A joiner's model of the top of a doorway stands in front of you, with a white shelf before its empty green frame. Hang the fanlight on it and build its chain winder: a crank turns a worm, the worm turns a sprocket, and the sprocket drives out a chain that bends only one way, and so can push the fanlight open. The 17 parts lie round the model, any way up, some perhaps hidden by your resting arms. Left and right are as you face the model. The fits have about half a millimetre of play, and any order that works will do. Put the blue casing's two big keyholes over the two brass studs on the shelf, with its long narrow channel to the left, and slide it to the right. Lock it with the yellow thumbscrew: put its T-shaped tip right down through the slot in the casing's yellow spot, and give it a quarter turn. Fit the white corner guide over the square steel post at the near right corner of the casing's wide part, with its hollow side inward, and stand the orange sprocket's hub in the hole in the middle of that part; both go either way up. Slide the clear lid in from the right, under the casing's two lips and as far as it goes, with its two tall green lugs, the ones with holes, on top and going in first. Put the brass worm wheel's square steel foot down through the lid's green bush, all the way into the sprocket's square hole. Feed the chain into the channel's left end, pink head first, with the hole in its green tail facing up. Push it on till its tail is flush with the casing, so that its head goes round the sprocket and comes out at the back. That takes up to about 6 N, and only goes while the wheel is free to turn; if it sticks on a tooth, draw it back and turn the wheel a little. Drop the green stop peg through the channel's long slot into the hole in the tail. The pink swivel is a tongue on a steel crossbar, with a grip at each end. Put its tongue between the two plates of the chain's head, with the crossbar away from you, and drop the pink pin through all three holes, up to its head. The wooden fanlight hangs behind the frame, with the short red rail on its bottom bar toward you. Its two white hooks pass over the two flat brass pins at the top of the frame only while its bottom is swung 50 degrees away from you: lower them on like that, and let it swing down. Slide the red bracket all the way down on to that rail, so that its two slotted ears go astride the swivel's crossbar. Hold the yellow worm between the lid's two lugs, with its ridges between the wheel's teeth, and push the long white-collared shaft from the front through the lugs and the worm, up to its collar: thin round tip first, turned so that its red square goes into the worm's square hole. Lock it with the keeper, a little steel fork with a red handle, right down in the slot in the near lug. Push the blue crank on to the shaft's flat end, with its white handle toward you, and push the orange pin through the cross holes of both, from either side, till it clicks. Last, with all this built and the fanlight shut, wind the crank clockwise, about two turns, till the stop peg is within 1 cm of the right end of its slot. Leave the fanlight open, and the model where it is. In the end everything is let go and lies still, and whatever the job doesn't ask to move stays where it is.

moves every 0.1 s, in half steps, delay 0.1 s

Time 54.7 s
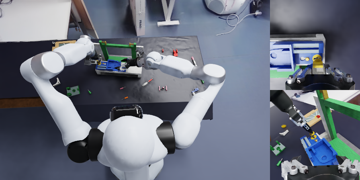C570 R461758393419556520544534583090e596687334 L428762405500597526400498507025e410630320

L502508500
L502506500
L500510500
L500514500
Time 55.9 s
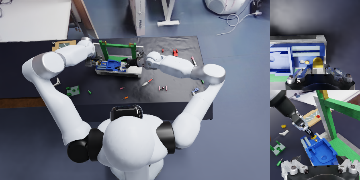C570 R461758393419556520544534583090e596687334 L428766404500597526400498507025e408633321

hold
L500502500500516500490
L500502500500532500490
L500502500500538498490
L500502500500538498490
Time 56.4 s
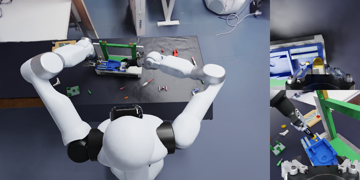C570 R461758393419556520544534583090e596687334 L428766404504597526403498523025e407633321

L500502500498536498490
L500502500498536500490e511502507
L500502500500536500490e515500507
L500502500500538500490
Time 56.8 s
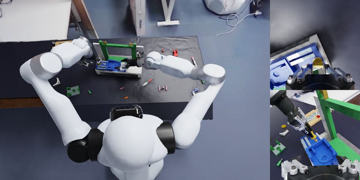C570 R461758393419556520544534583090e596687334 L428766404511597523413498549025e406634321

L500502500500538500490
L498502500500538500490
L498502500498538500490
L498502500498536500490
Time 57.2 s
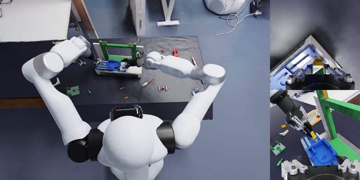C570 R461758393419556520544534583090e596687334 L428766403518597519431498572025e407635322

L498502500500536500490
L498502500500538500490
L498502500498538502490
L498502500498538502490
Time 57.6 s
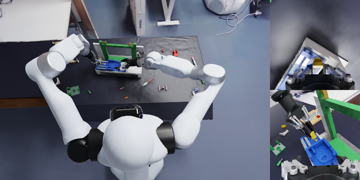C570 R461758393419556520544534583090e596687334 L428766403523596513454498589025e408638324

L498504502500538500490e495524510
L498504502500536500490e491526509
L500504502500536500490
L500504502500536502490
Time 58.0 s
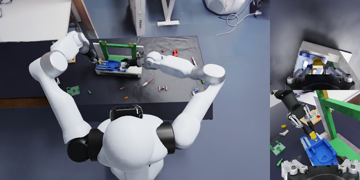C570 R461758393419556520544534583090e596687334 L427766403525597507481498598025e408642327

L498504502500538502490
L498504502500538500490
L498504502498520500490
L498504502
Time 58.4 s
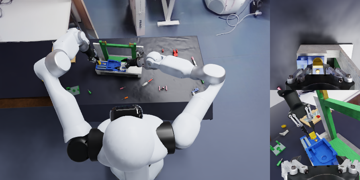C570 R461758393419556520544534583090e596687334 L427766402526596500507498600025e410646329

L500504502
L500504500
L500504500
L500504500
L500504500
L500504500
L500504500500500502514
L500504500500500502511
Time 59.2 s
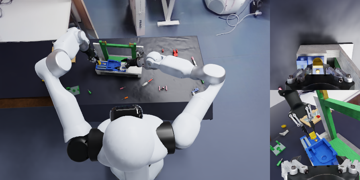C570 R461758393419556520544534583090e596687334 L427767403526597499508499600026e410647329

L498504500500498502509
L496502498
hold
hold
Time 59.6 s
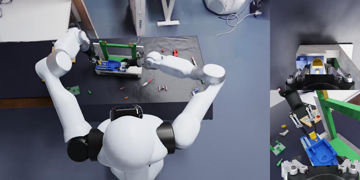C570 R461758393419556520544534583090e596687334 L427767403526597499507499600035e410646329

hold
L490468499
L480436500500498500500
L466450503502480502500
L458484496499466506500
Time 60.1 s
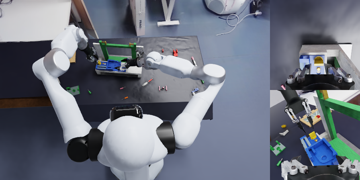C570 R461758393419556520544534583090e596687334 L424760402525597500504499600035e409643328

L458510480493464505500
L457508482495462506500
L451508483497462506500
L451508481497462506500
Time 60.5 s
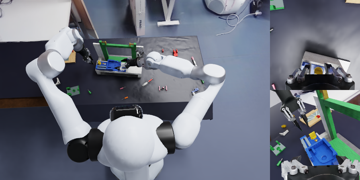C570 R461758393419556520544534583090e596687334 L416761400520598503477502597035e406640324

L448510481498462504500
L448510481500462504500
L444512481500460504500
L446512477498462504500
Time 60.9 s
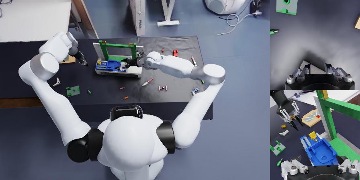C570 R461758393419556520544534583090e596687334 L404764396514599507448501585035e401637320

L442512479500462504496
L440512478502462504500
L440512476500462502500
L440512476500462502500
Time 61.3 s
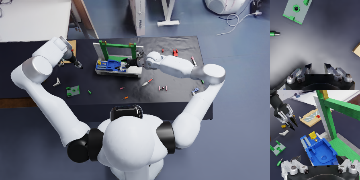C570 R461758393419556520544534583090e596687334 L394766393509599510429500570032e396637316

L440512480502462502500
L440512478502460502500
L440512476504460502495
L440512478504462500495
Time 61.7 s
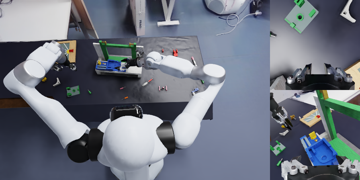C570 R461758393419556520544534583090e596687334 L380769389503599514410497543030e390637312

L442512477504462500500e487498487
L440512478504462500500e495496491
L438512478504462502500
L438512478504462502500
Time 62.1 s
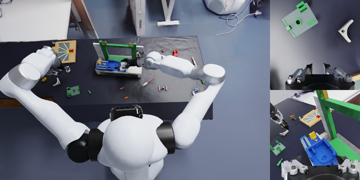C570 R461758393419556520544534583090e596687334 L369772386499599517402496520028e386637309

L444512479504462500500
L448512481506462499500e493500491
L450512481506462499500e497498494
L448510479506464501500
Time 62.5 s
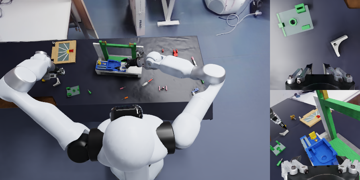C570 R461758393419556520544534583090e596687334 L358774382495598520400496492028e383638306

L469504489504478500500
L475504490504480500500
L476504494506478499500
L475506492506478499500e502500500
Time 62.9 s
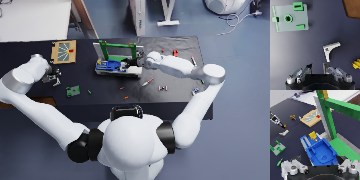C570 R461758393419556520544534583090e596687334 L350776379490597522404497471028e381639304

L482502494504486498500e509496509
L484502495502490500500
L484504495502486500500
L484504495502486500500
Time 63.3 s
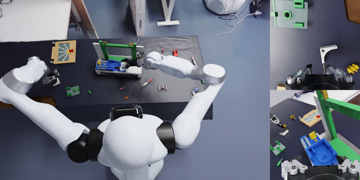C570 R461758393419556520544534583090e596687334 L347776379488597523408498461028e381639304

L485504493502488500500
L485506493504486498500
L488504495504488498500
L492502497502494500500
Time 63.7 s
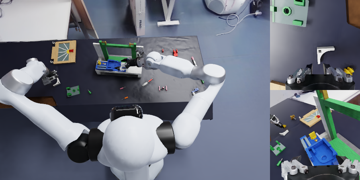C570 R461758393419556520544534583090e596687334 L344777378487596524411499454028e380639303

hold
hold
hold
L497516506
L495532510500498500500
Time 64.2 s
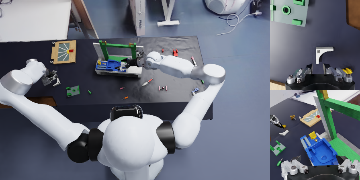C570 R461758393419556520544534583090e596687334 L343778378486596524412499453028e380641304

L493536509
L495522510
L495516510
L497516510500500502500
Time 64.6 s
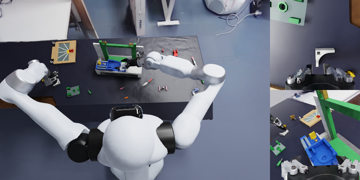C570 R461758393419556520544534583090e596687334 L343783379486596524412499452028e380644306

L497518508
L499514508
L497510506
L499510508
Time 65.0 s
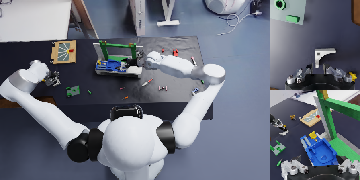C570 R461758393419556520544534583090e596687334 L342786380485596523412498452028e380647308

L499512508
L499510506
L499504506
L501500506
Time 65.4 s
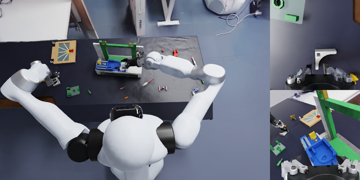C570 R461758393419556520544534583090e596687334 L342789380485596523412498452028e380649309

L502500504
hold
hold
L502500502500500500473
L500500502500500500473
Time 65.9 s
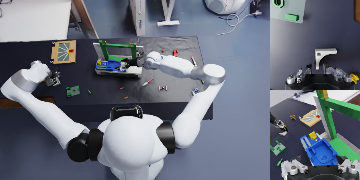C570 R461758393419556520544534583090e596687334 L342789380485596523412498452022e380649309

L500500502500500500483
L500500500500500500494
L500500500500500500494
L500500500500500500494
L500484500
L500468500
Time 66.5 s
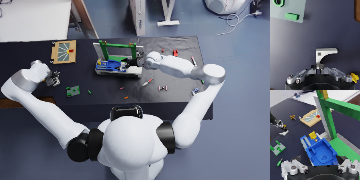C570 R461758393419556520544534583090e596687334 L342788381485596524412499452007e380648309

L498450500
L498442498
L498462498
L498488498
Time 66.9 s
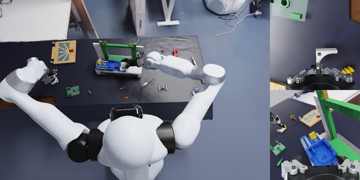C570 R461758393419556520544534583090e596687334 L342779381486596524412499452007e380643306

L499502494
L498502496
L498502496
L498502496
L498502496
hold
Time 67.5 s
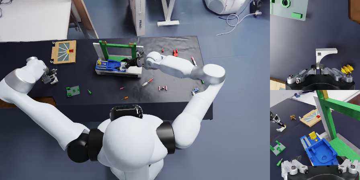C570 R461758393419556520544534583090e597687334 L342778381485596524412499452007e381641305

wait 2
R509500495492504503500 L524480502500504500494
R517500490485510507500 L546462506498508500494
R523502488483514506500 L559448515500510498494
R513502489487508505500 L539464512500506500494
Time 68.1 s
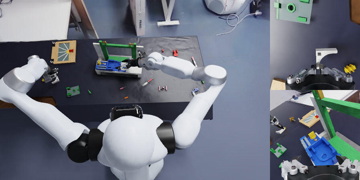C570 R463758392419555520547541578090e598688333 L348774381486596523411498455007e382638305

R515500487487506505500 L541470508500506500494
R521500486485510507500 L558468507500508498494
R528502484483514506500 L569460512500510498494
R515500485487508505500 L547472510500506498494
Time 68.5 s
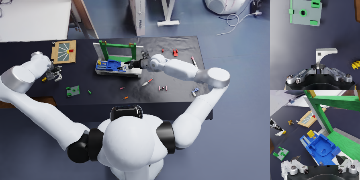C570 R468758389418553520551552568090e603689329 L359767383488596523408498460007e387631304

R517498486489508505500 L549476511502506498494
R524500484485510507500 L559474510500508500494e534470505
R530502481481512508500 L575468515500510500494e542466506
R519500488487508505500 L547478512502506500494
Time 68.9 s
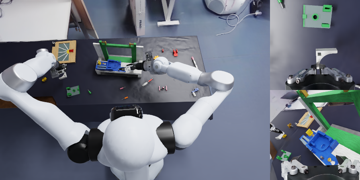C570 R472758387417551521553562559090e607690325 L370762384489597523406498465007e391626304

R519502486489508505500 L549484509502506498494
R524500482485510507500 L563480512500506498494
R532504479481512506500 L577474517502508498494
R519500486487506505500 L551482513502506500494
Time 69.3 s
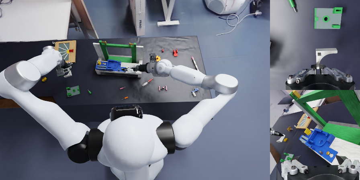C570 R476758384416550522554568550090e610690321 L379759385490597524405498468007e396623304

R519500486489506505500 L551486509500506500494
R524500482485510507500 L565484512500508498494
R532502481481512508500 L579480515502510498494
R519500486487506505500 L551486511500506500494e530486507
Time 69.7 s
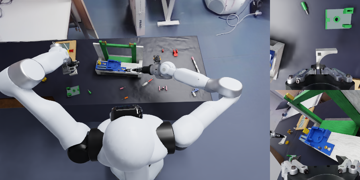C570 R481758381415548522553576537090e614690316 L392756387491597525403498474007e401619305

R519502486487506505500 L553490511500506500494e531488509
R522500482485510507500 L565488512500508498494
R530504481483512508500 L579488513502510498494
R520502484487506505500 L553490511
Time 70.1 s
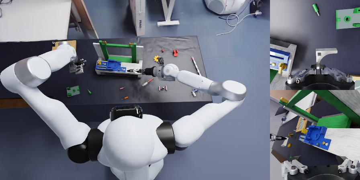C570 R485758379414547522551581528090e617690312 L402755389493597525402498478007e407617307

R519504486487506505500 L553492509500506500494
R519500486483510506500 L563492512500506500494
R526502482481512508500 L581492514500510498494e507502507
R515502485487506505500 L554496507500506498494e490506501
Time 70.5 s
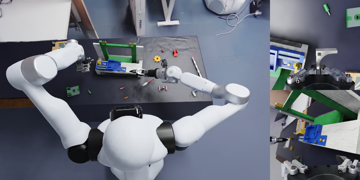C570 R489757376414545523548587513090e620689307 L416753391493597525401497483007e412616308

R515504487487506505500 L556498507500506498494
R517500488483508506500 L567498510500508498494
R524502484481510508500 L581498514500510498494e509508513
R515502487487506505500 L551498509e489512507
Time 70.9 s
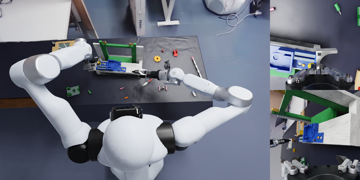C570 R492757374413543523545589503090e622689304 L426753392495597525401498488007e413617310

R505504492 L557500511502506496494
L567500512502508498494
L579500513500510500494
L553498511500506498494e489518513
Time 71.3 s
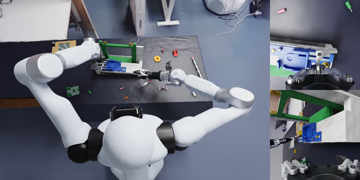C570 R494758373413543523544590499090e623688302 L438753394496597525400498493007e414619312

L553500511502506498494e479524514
L567504512502508498494
L583504514500512498494
L553500511500506498494e496522518
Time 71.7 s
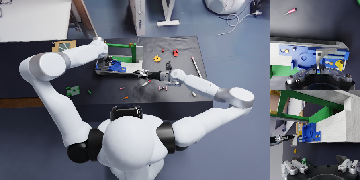C570 R494758373413543523544590499090e623688302 L449754395498597526400498498007e415622316

L549502513502506498494e486528519
L557506511500508496494
L561506510500510498494
L545504510502506500494
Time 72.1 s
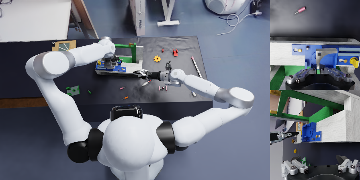C570 R493758373413543523544590499090e623688302 L460755397500597526400498504007e416626320

L537502507502506500494e486528517
L522500506e469532511
L518508504
L512512503
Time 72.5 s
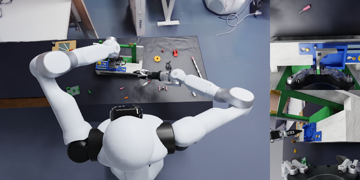C570 R493758373413543523544590499090e623688302 L465756397500596527400498507007e416630323

L508514505
L508512505e481526510
L510512505e477530510
L512512503
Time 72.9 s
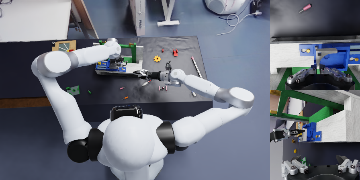C570 R493758373413543523544590499090e623688302 L466760398500596526400497508007e414634324

L510508505500502498494
L504504504
L504500502e492508501
L504498502
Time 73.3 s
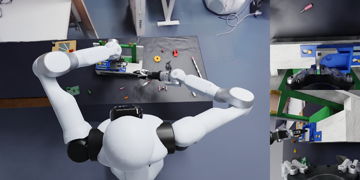C570 R493758373413543523544590499090e623688302 L467761398500596526400498508007e413636325

L504498502
L502498502
L502496504
L502496502
L500498502
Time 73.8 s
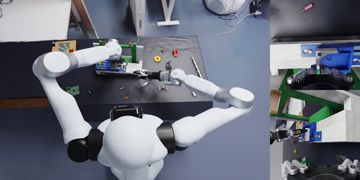C570 R493758373413543523544590499090e623688302 L468761398500596526400498508007e412637326

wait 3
L502500498500500498494
L502500498500502496494
L502504498
L500508496
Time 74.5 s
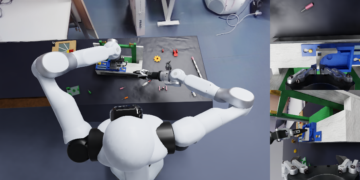C570 R493758373413543523544590499090e623688302 L468761398502596527400500509007e411638325

L502512496e487518505
L502512498e486520505
L502510498
L500506500
